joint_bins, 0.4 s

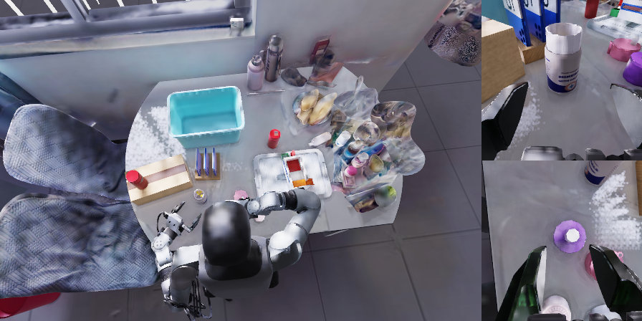R joints -66 -47 42 -47 85 79 -11, 167 -5 97, 12 53 -84, 99 -8 9, 39. L joints 21 18 22 -19 -18 -3 -59, 193 165 56, 75 -62 -22, -64 -77 1, 78. Camera -21 -20 1068, 37 -2 -93, -8 -100 -1

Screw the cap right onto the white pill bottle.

82 124 176 119 73 119 191 124 128 128 128 128 128 128 128 244
